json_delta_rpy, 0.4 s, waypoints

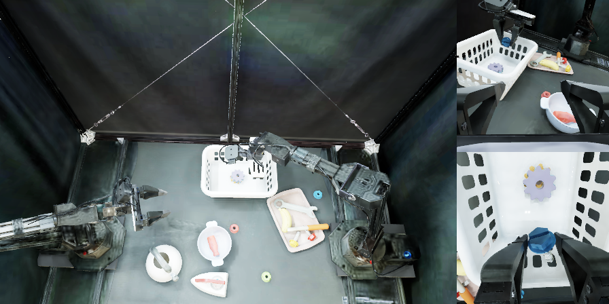R 259 -88 116, 1 9 -100, 100 3 1, 32. L 88 201 207, 27 -95 -18, -93 -30 23, 63. Camera -240 23 1219, 45 -1 -89, 3 -100 3

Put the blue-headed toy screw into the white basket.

{"right": {"position": {"x": -4.4, "y": -3.3, "z": -67.2}, "rotation": {"roll": -0.7, "pitch": 0.5, "yaw": 0.1}, "grip": 0.00}, "left": {"position": {"x": 0.0, "y": -0.1, "z": 0.3}}}
